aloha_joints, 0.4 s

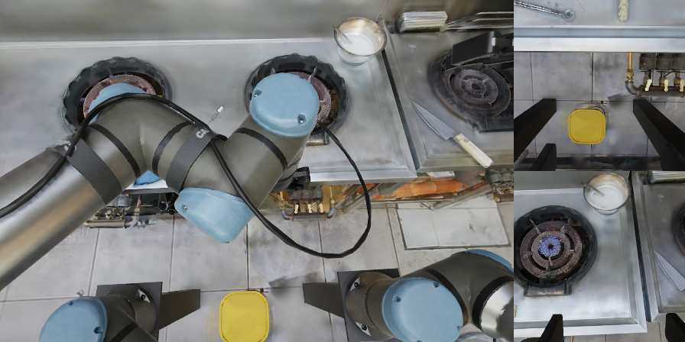R joints -74 -54 -110 -78 82 16, 376 -377 430, 49 -2 -87, -3 -100 0, 88. L joints -127 -81 -115 -75 90 -38, 241 -45 211, 0 0 -100, 1 -100 0, 88. Camera 70 -1 766, 37 -4 -93, -5 -100 2
[-2.225, -1.421, -2.007, -1.314, 1.567, -0.668, 1.00, -1.287, -0.946, -1.926, -1.366, 1.437, 0.278, 1.00]

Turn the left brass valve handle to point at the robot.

done
